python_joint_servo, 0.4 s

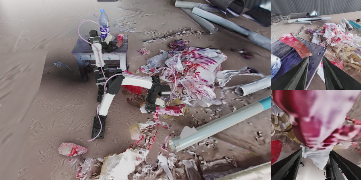R joints 7 112 94 -78 -8 13, 343 -108 125, -11 13 -99, -13 -99 -11, 66. L joints 102 43 70 -75 61 50, 117 322 369, 79 50 -35, 51 -86 -10, 34. Camera 214 -970 1075, 3 74 -67, 100 -5 -1
right.servo_j([0.115, 1.960, 1.645, -1.356, -0.137, 0.226])
right.gripper.move(0.066)
left.servo_j([1.787, 0.749, 1.221, -1.305, 1.070, 0.875])
left.gripper.move(0.034)

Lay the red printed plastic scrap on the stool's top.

right.servo_j([0.231, 1.880, 1.688, -1.321, -0.207, 0.560])
right.gripper.move(0.054)
left.servo_j([1.608, 0.699, 1.181, -1.192, 0.980, 0.808])
left.gripper.move(0.089)
